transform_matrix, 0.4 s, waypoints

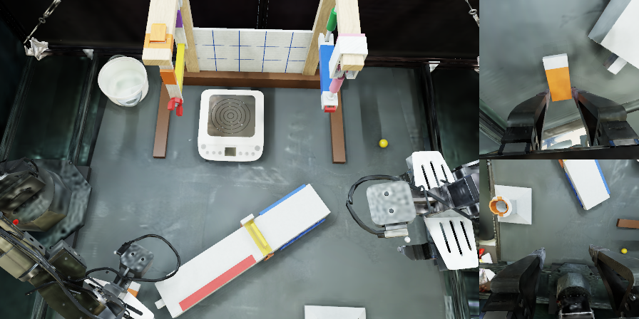R -65 -211 275, -6 23 -97, 99 14 -3, 60. L -208 257 34, 1 3 -100, -40 -92 -3, 30. Camera -183 23 836, 36 2 -93, 5 -100 0
right matrix: -0.130 0.990 -0.064 -0.065 0.963 0.141 0.231 -0.211 0.237 -0.032 -0.971 0.275; gripper: 0.060
left matrix: 0.916 -0.400 0.006 -0.208 -0.400 -0.916 0.034 0.257 -0.008 -0.033 -0.999 0.034; gripper: 0.030

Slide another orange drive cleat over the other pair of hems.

right matrix: -0.271 0.945 -0.185 -0.070 0.892 0.319 0.320 -0.163 0.362 -0.078 -0.929 0.270
left matrix: 0.908 -0.415 0.049 -0.204 -0.415 -0.910 -0.013 0.240 0.051 -0.008 -0.999 0.091; gripper: 0.015
